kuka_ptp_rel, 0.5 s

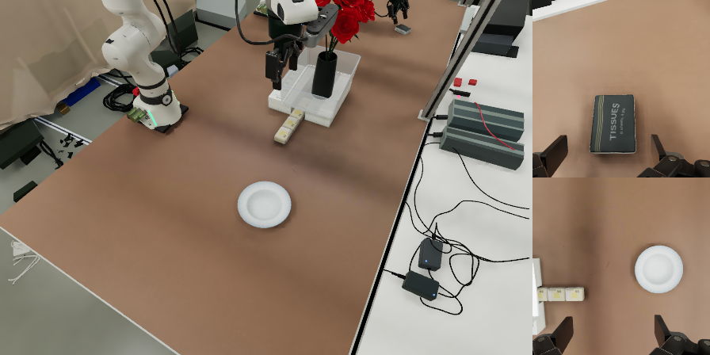R joints 7 4 -13 -93 1 98 -5, 586 -579 426, 3 -1 -100, 0 -100 1, 88. L joints 46 45 -36 -112 -35 178 85, 698 685 44, 53 -22 -82, -39 -92 0, 88. Camera 855 -1141 872, -30 50 -81, 87 49 -2

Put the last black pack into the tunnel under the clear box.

L: PTP_REL {A1 -1.09, A2 2.34, A3 0.51, A4 1.66, A5 0.56, A6 0.84, A7 0.02}
L: GRIP(88.3)
